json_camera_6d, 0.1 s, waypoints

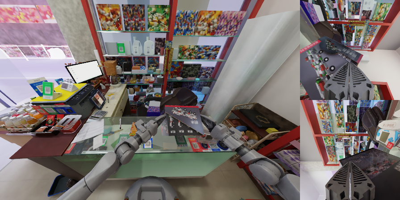R 368 117 610, -36 -52 77, -1 83 56, 0. L 104 120 611, 69 -40 60, 0 -84 -55, 0. Base. Camera 743, 1 -81 -58
{"right": {"position": [0.368, 0.117, 0.610], "rotation": [0.934, -0.195, 0.301, -0.007, 0.829, 0.559], "gripper": 0.000}, "left": {"position": [0.104, 0.120, 0.611], "rotation": [-0.720, -0.377, 0.582, -0.003, -0.838, -0.546], "gripper": 0.000}, "base": [0.000, 0.000, 0.000]}

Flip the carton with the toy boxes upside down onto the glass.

{"right": {"position": [0.366, 0.118, 0.609], "rotation": [0.932, -0.197, 0.303, -0.006, 0.829, 0.559], "gripper": 0.000}, "left": {"position": [0.109, 0.122, 0.608], "rotation": [-0.707, -0.387, 0.592, 0.000, -0.837, -0.548], "gripper": 0.000}, "base": [0.000, 0.000, -0.024]}
